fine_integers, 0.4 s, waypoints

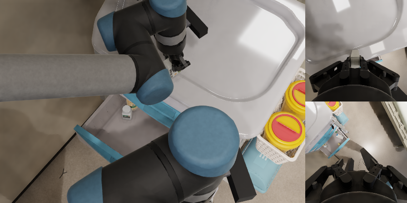R 328 -254 308, -2 1 -100, -66 -75 1, 85. L 681 -5 97, 13 0 -99, -34 -94 -5, 24. Camera 174 -299 973, 38 27 -88, 58 -81 0
32775,-25351,30837,-29374,11112,287,8492,68131,-495,9739,-30652,5338,-2055,2424

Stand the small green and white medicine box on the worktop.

32772,-25350,30831,-29373,11112,289,8491,75438,-2818,8709,-30378,7565,-376,3
